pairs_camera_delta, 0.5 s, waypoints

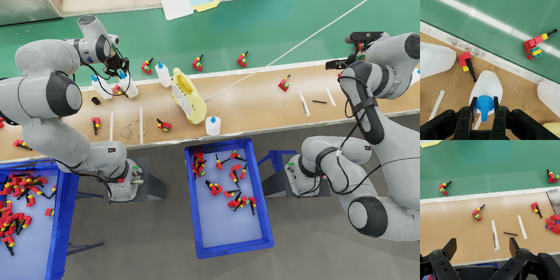R 537 -308 915, -2 -18 98, 100 -3 2, 89. L -474 -351 1171, 2 33 94, 85 -50 16, 31. Camera 1179, 0 -32 -95

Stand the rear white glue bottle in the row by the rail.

R: grip=+1 | L: position x=+2 y=-3 z=+1 rotation rx=+1.1 ry=-1.2 rz=+0.2 grip=-31
